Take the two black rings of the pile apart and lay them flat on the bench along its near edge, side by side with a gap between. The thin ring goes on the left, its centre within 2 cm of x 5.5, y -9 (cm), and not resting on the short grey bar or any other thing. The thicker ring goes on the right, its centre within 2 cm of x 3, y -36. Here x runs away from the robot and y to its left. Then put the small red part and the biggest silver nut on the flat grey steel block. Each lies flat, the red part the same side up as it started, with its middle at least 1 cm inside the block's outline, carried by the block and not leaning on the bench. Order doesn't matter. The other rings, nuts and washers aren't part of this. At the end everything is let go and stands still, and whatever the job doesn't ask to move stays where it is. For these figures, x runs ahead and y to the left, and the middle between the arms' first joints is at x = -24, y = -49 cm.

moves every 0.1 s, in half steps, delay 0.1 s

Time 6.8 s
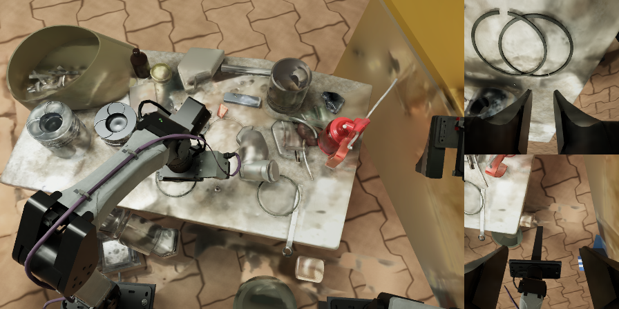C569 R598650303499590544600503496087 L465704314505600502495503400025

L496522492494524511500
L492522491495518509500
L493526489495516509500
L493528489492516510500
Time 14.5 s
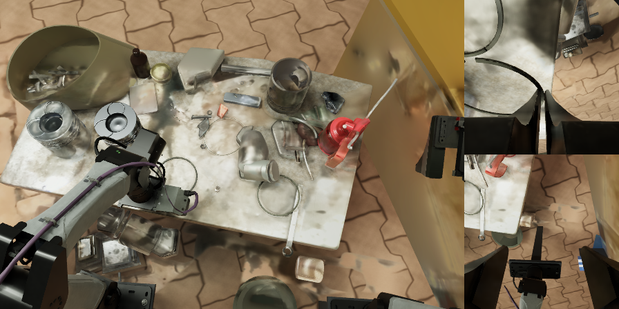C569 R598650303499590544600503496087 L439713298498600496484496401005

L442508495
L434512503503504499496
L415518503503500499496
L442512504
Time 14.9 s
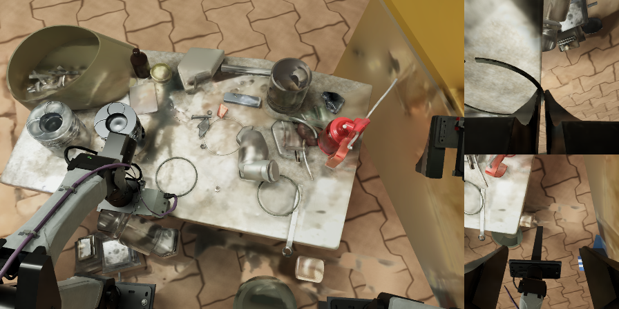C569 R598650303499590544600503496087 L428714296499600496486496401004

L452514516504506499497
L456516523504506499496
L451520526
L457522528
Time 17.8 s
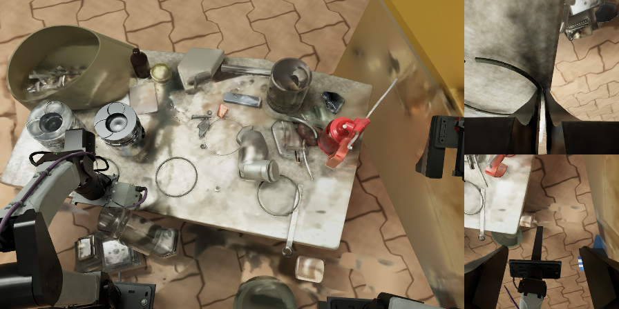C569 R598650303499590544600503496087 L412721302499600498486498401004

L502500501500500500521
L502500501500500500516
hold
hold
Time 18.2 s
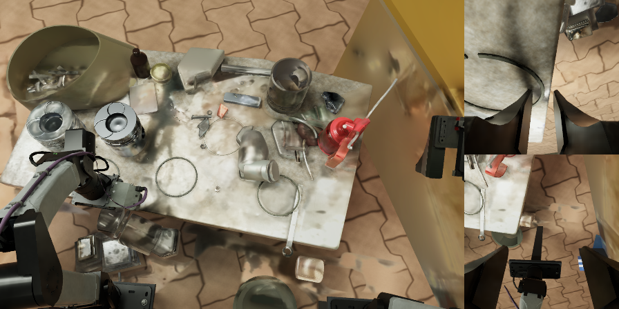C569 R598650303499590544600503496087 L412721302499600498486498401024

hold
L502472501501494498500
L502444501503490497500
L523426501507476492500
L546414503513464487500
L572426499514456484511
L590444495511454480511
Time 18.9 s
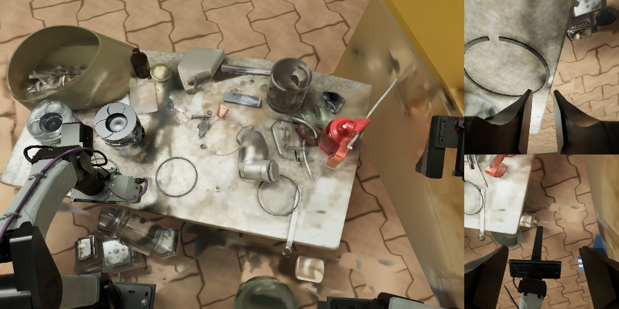C569 R598650303499590544600503496087 L415714304501600503495503400026

L580460493508456482507
L581466498508456482500
L585468504512454483500
L592468510514456484500
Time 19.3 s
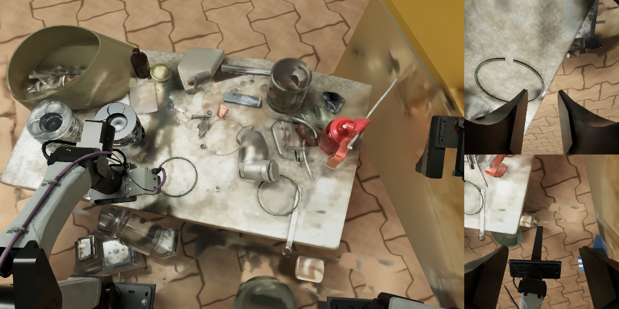C569 R598650303499590544600503496087 L428711303507600506512505401035

L594470517518454483500
L595474526521452482500
L597474531523452482500
L599476533523450480500
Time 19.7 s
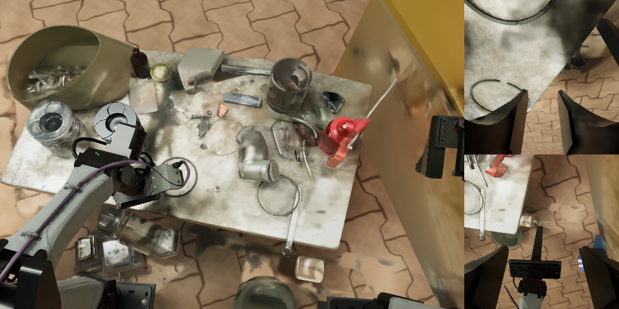C569 R598650303499590544600503496087 L443711301510599509528506404035

L598478535525450481500
L592480540525450483500
L593482542525448483500
L595484545525446483500
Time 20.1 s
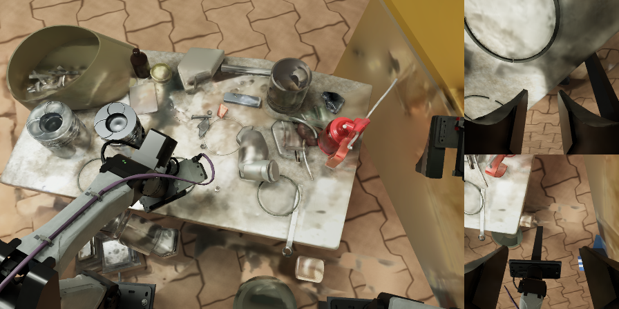C569 R598650303499590544600503496087 L457711301514598516544508411035

L583482543522452484500
L586478544525448481500
L590476545528444480500
L573476541525454483500
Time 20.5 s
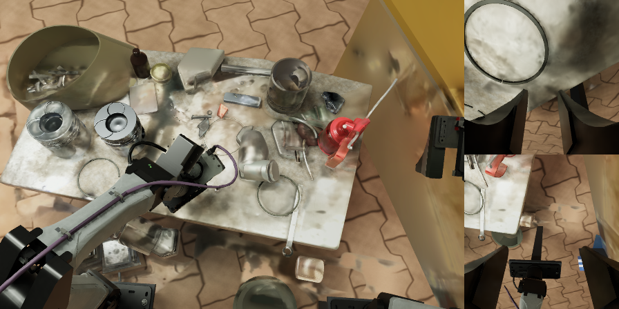C569 R598650303499590544600503496087 L470712302514596524561511422035

L570474543525452481500
L568472542526448479500
L556472540525456483500
L559470539526456479500
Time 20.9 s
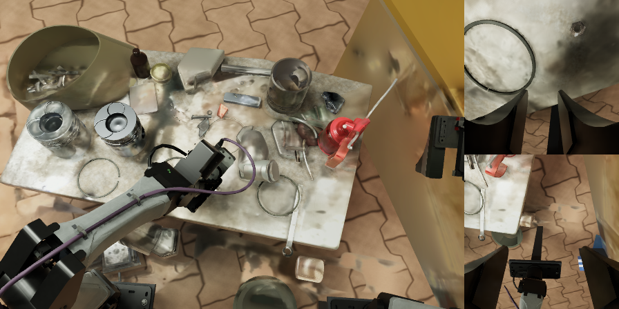C569 R598650303499590544600503496087 L479712304513594532575512435035

L556468540526450479500
L549468538523458480500
L549466538526456479500
L543466536526452479500
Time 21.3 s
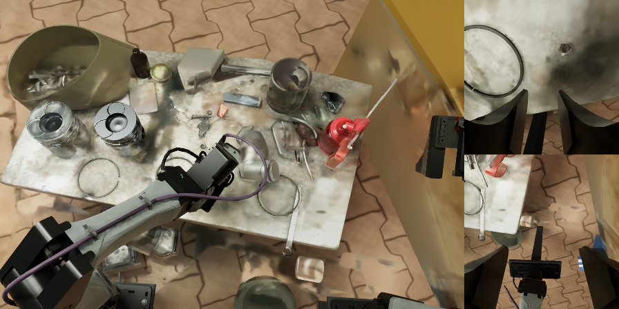C569 R598650303499590544600503496087 L484711305511591539586512450035

L538466536525460481500
L537468536526456479500
L534468537529450478500
L530472536529444476500
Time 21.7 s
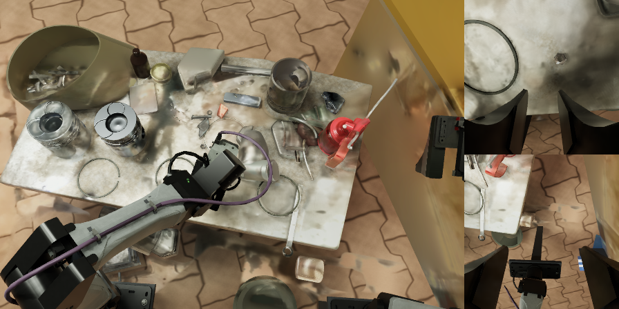C569 R598650303499590544600503496087 L487711305507588546594510467035

L528476535530442474500
L524482536529452478500
L521488532525462481500
L518496529520472486500
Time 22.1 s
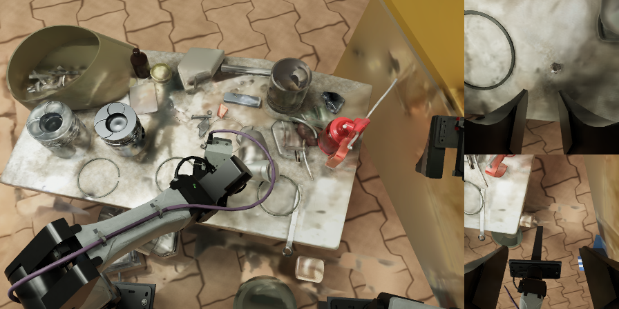C569 R598650303499590544600503496087 L490710307502584554599505488035

L513498525516478489500
L509496522515484492500
L508494520513488494500
L507490517513492494500
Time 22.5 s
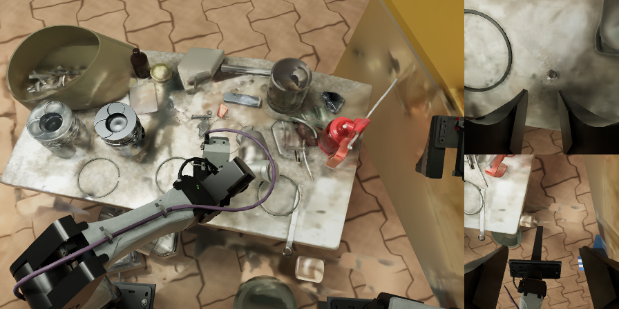C569 R598650303499590544600503496087 L491711308500582557600502496035

L507490517512494496500
L508492515512494496500
L508490515512494496500
L506492513510494497500
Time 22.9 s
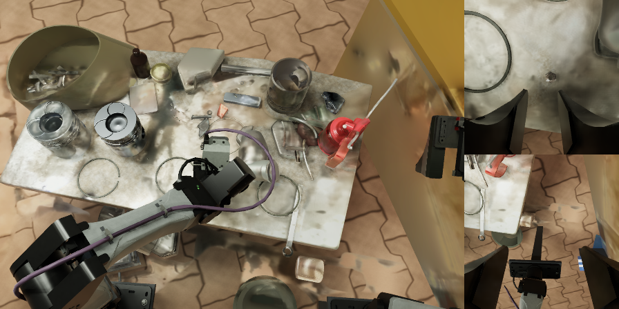C569 R598650303499590544600503496087 L491711309500581558600501498035

L503494510507496498500
L502496507
hold
hold
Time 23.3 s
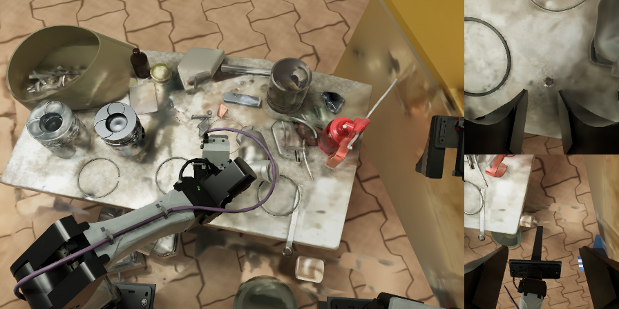C569 R598650303499590544600503496087 L492710311500579561600500500035

hold
hold
L506520502
L510540508
L510550508
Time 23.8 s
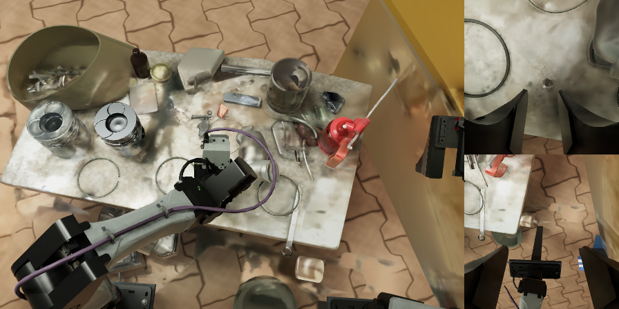C569 R598650303499590544600503496087 L492711311500579561600500500035

L510548508
L511532510
L513524511
L508514507
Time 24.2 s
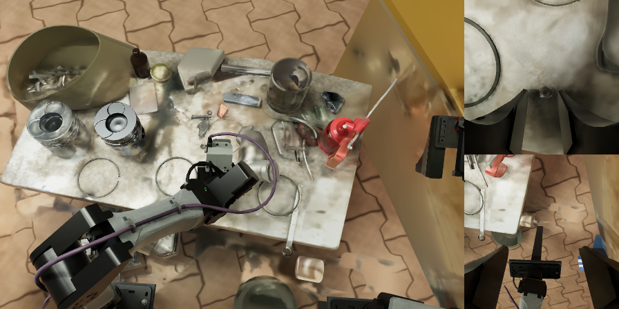C569 R598650303499590544600503496087 L493719312499580561600501500035

L505508504
L503502503
hold
hold
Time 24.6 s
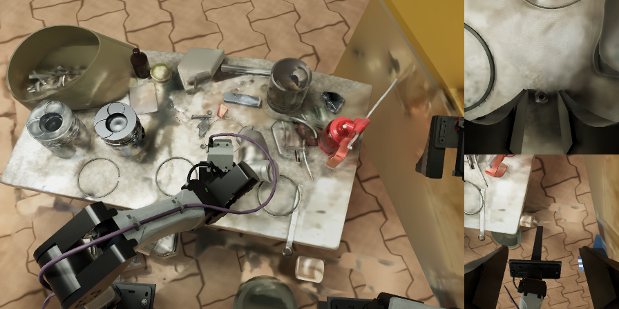C569 R598650303499590544600503496087 L494720313500579561600500500035

L498504499
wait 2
L498502499497500501465
L498502499497500501465
L498502499497500501483
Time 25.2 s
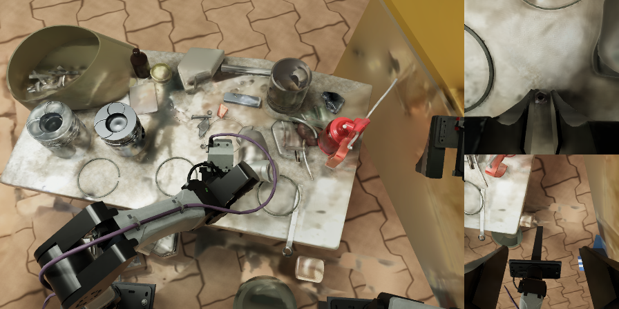C569 R598650303499590544600503496087 L494720313500579562600500500016

L498502499497502501488
L499502497497502501488
L499502497497502501488
L501482496
L501462496
L501442498
L502424501
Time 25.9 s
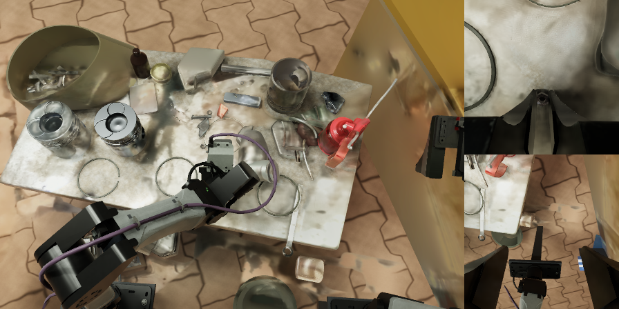C569 R598650303499590544600503496087 L494720312499580560600502500013

L506428502504502495490
L506440502504502493490
L504456501504502495490
L506464502504500495490
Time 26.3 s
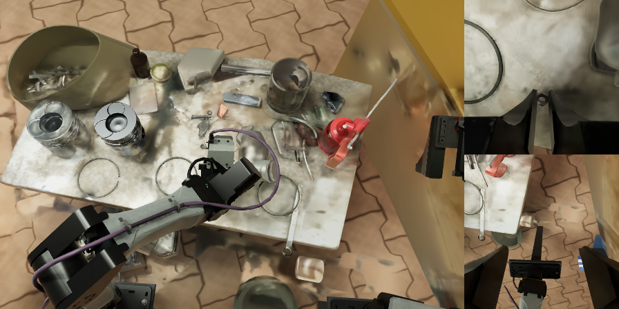C569 R598650303499590544600503496087 L493715312498580560600503500013

L509462505504500493490
L508462507504500493490
L510464508504500493490
L509474505504502493490
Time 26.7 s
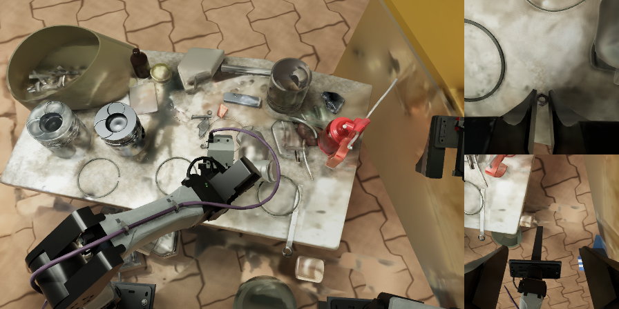C569 R598650303499590544600503496087 L494713312498580560600502500013

L504488501
hold
L499506497
L499506497
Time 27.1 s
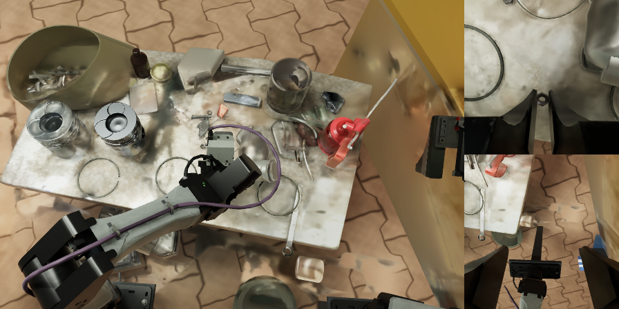C569 R598650303499590544600503496087 L495710313501579561600499500013

L499506497
L499506497
L498506499
L498504499
L498504499
L499504497
L498504499
hold
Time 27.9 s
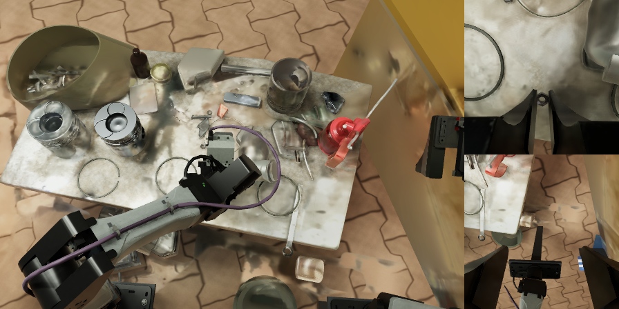C569 R598650303499590544600503496087 L494710312501579561600500499013

hold
hold
hold
hold
hold
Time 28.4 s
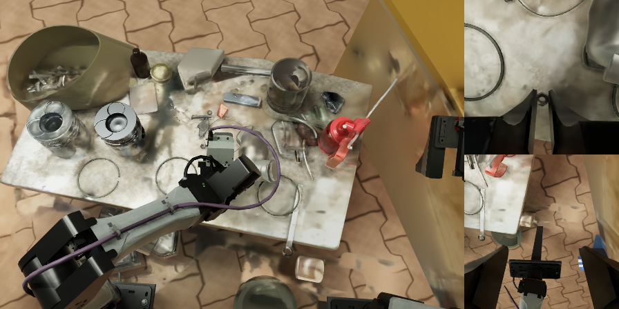C569 R598650303499590544600503496087 L494710312501579561600500499013

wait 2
L496496507
L490492516499502502490
L476492540
L465492566500504500490
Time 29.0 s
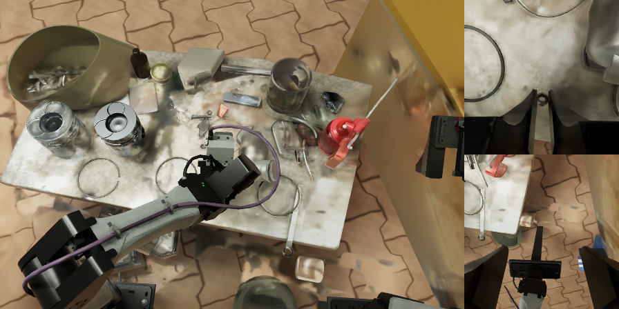C569 R598650303499590544600503496087 L494710313501579561600501498013

L468490569
L474492576503508499490
L482492578501510498490
L482494591501510496490
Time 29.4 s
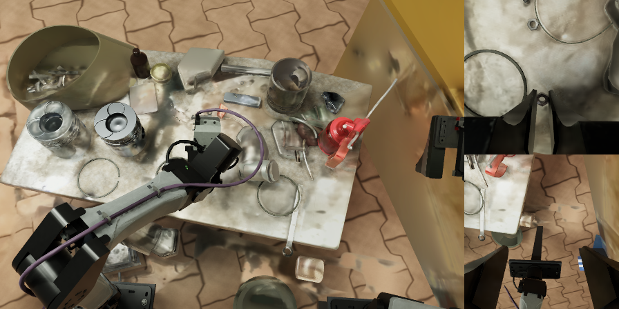C569 R598650303499590544600503496087 L486710322500580560600501499013

L492498573501508498490
L491502571501508498490
L490504573500510500490
L482502591501508498490
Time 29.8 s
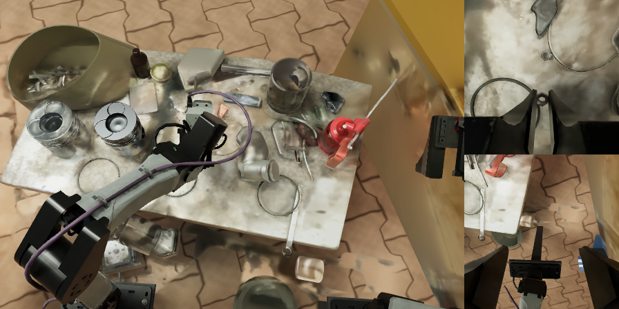C569 R598650303499590544600503496087 L482709332502580560600500496013

L485502575
L486502573501506498490
L485504575501508498490
L477504592501508498490
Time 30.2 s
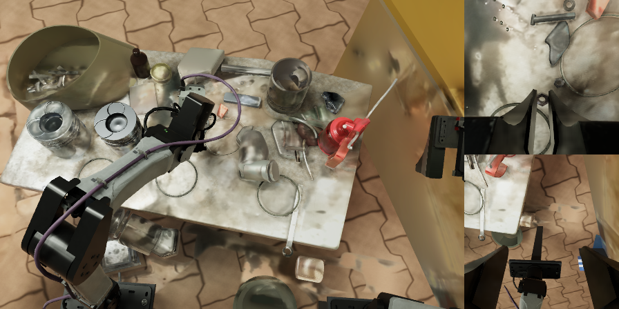C569 R598650303499590544600503496087 L477709343503580560600500495013

L480506571
L481508569500506500490
L480508571498508499490
L471508587499508497490
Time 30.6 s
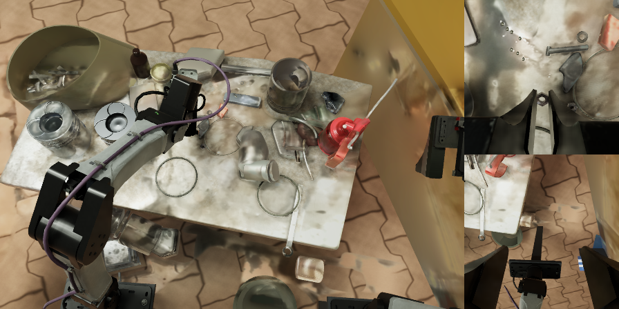C569 R598650303499590544600503496087 L472708354504579561600500494013

L472512564
L466518556496506501490
L468520557493508502490
L459520571494508500490
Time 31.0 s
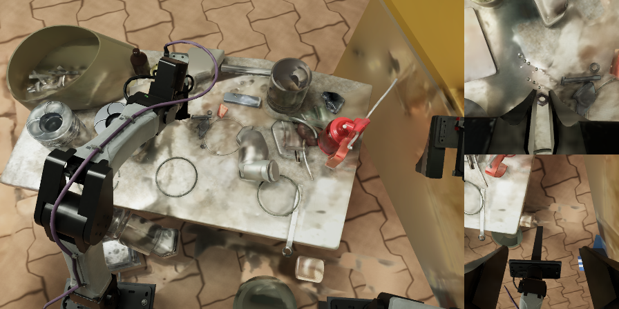C569 R598650303499590544600503496087 L467708364505578563600499493013

L463522553494506500490
L456526544491506501490
L456530544489508501490
L447530556492508499490
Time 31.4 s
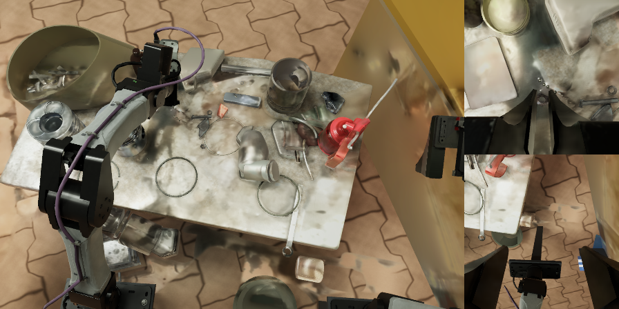C569 R598650303499590544600503496087 L460708374506577563600500491013

L457530540492506499490
L449534531489508501490
L452534528490510499490
L451534532492510499490
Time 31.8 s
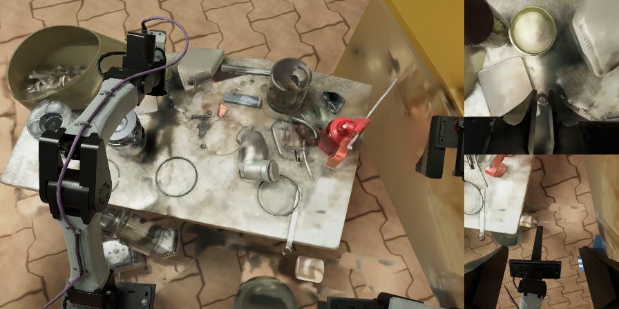C569 R598650303499590544600503496087 L451708381507577563599500490013

L459536520492506499490
L466536514490506499490
L475534511491508497490
L480532510492508497490
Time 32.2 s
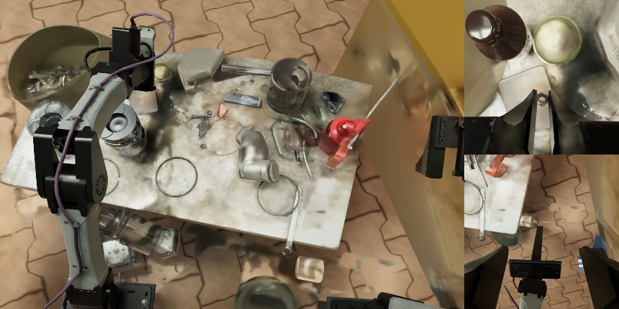C569 R598650303499590544600503496087 L444710385507578563599500488013

L479538506492506497490
L482540504492506497490
L488542504492506497490
L492546504492504497490
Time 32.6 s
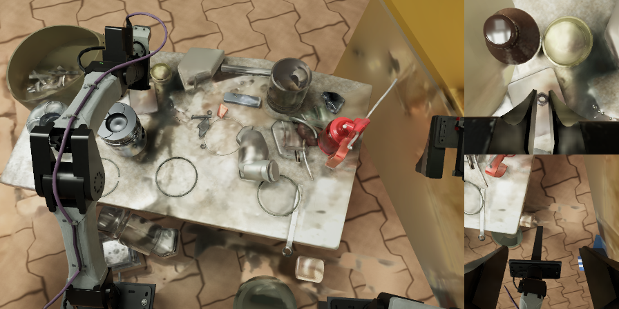C569 R598650303499590544600503496087 L441711385509578562599500486013

L496546505494502498490
L498548506495502496490
L498550506495502496490
L498548506495502496490
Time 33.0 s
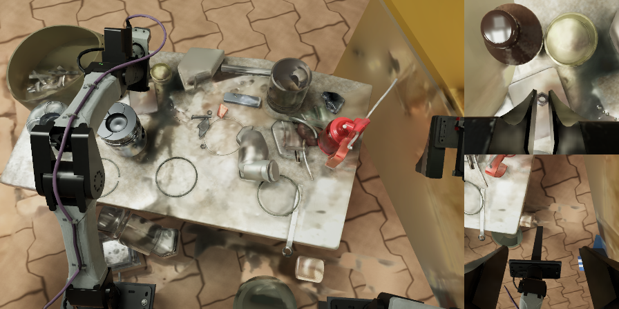C569 R598650303499590544600503496087 L440712385509578561599500485013

L499546504
L497542503
L497540503
L497540503
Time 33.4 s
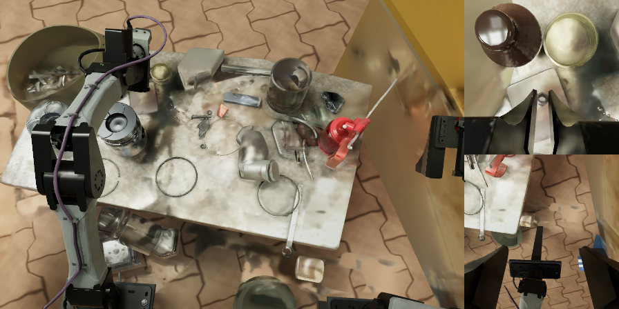C569 R598650303499590544600503496087 L441713386509579561599500485013

L497540503
L497536501
L499520502
hold
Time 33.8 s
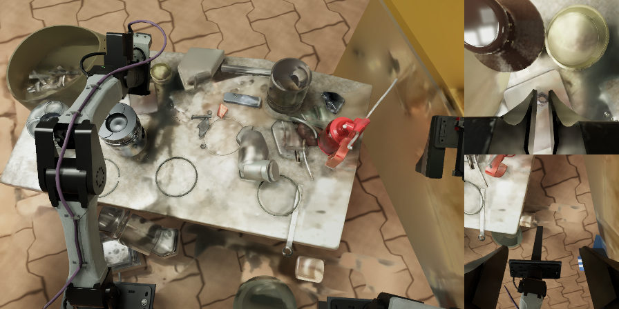C569 R598650303499590544600503496087 L440718385510580559599498485013

hold
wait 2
L500500500500500500516
L500500500500500500516
L500500500500500500514
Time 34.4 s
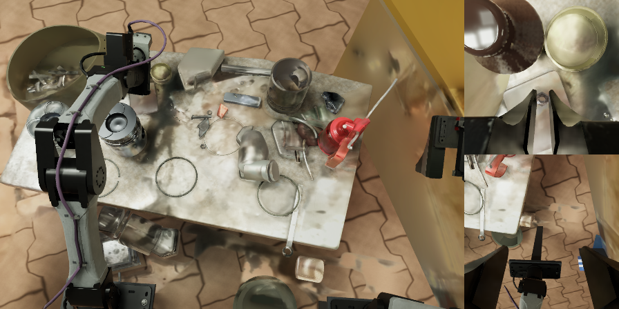C569 R598650303499590544600503496087 L440718386511580560599498484021

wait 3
L498472499
L498444499
L503420497497502501500
L509404492497506503500
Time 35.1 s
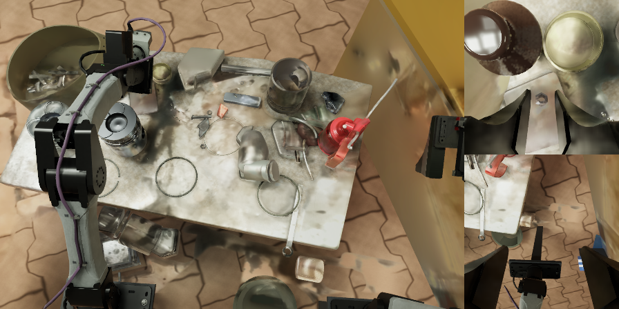C569 R598650303499590544600503496087 L441716387512579560599498484028

L534414475493510502515
L560428459490512503515
L567444453490512503509
L586444451493512502500
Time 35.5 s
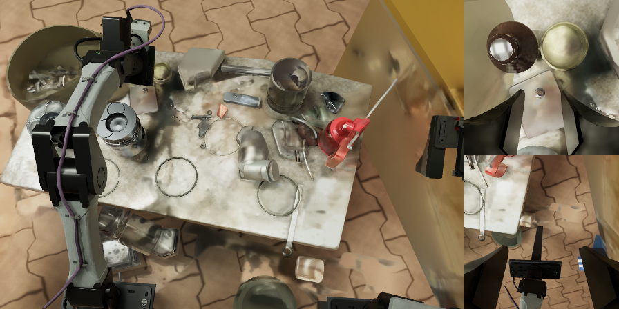C569 R598650303499590544600503496087 L443709386512581557598498481043

L591436457499510502500
L588430458502508501500
L587430455504504501500
L586434453504502501500
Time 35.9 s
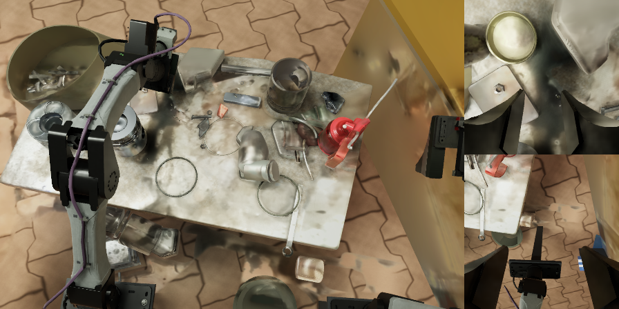C569 R598650303499590544600503496087 L457709381517584552596498472043

L582442450
L582452450500498500500
L581458449500498500500
L578460450
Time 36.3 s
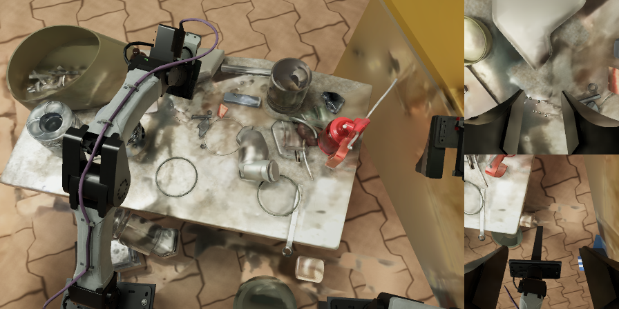C569 R598650303499590544600503496087 L472708376519584551595499467043

L578464450500496500500
L575466452500496500500
L567466457502496501500
L550468464
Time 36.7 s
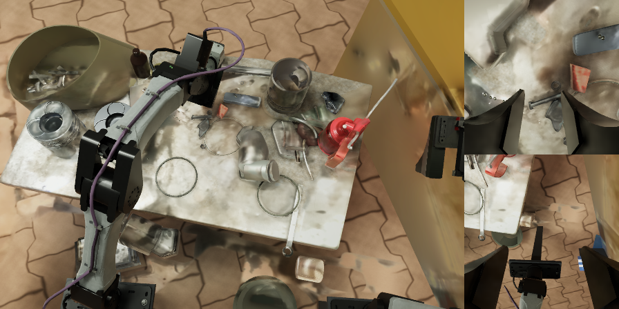C569 R598650303499590544600503496087 L485709371520585549593498464043

L539472471500496500500
L530476479
L526480479499496502500
L527480482499498502500
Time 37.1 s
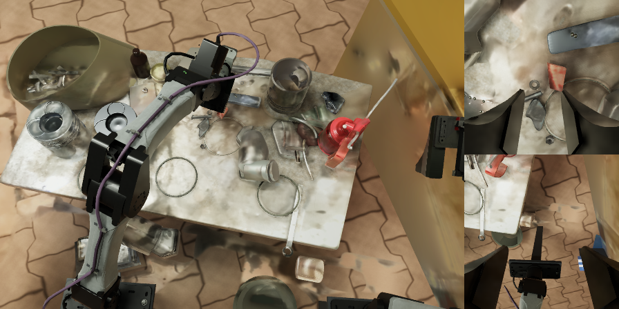C569 R598650303499590544600503496087 L491709368521585549593498463043

L527484484
L522488486
L513498486
L508504488495496503500
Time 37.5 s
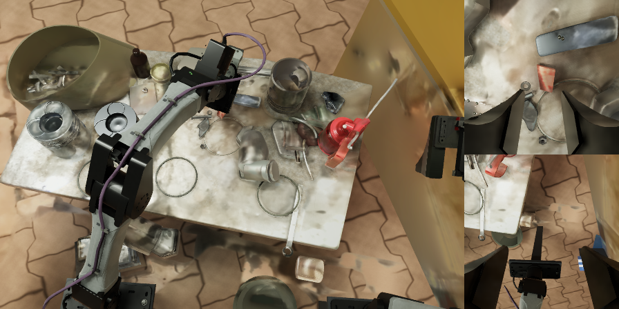C569 R598650303499590544600503496087 L495708367522584549592498461043

L508506488
L508504488
L506496487
L508490488
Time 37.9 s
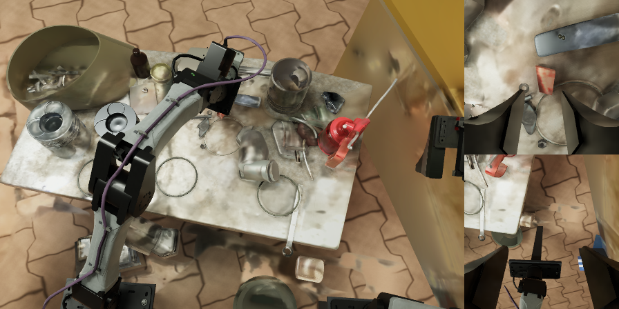C569 R598650303499590544600503496087 L495711367521585548592499462043

L508490488
L508490488
L506490489
L503490492
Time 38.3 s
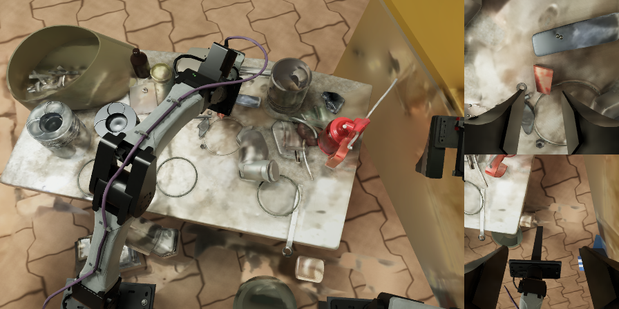C569 R598650303499590544600503496087 L496711367521585548592498462043

L499488497
L497488501
L499488502
L499490502
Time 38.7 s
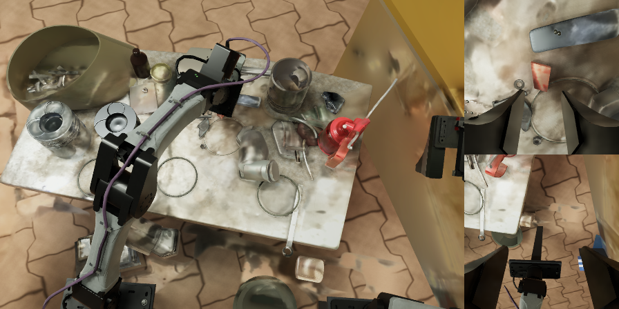C569 R598650303499590544600503496087 L496711366520586547593499463043

L499490502
L499490502
L499490502
L499490502
L499492502
L499492502
L499492502
L499492502
L499492502
L502492501
L502512507
L502530513
L503540516
L507550517
L506560515
L504570512
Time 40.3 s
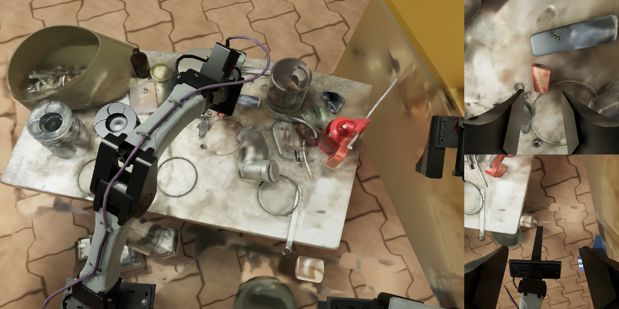C569 R598650303499590544600503496087 L496710367521585549593498463043

L502572507
L499574502495502503500
L498576499492502504500
L497574497492502506500
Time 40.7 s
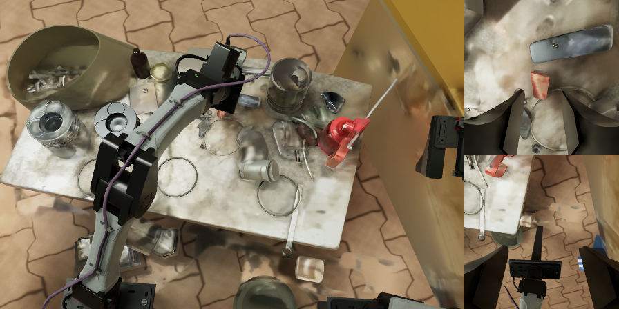C569 R598650303499590544600503496087 L497710369522583551593498463043

L497570497492502506500
L497570497492502506500
L496564494492502504500
L496544494492502504500
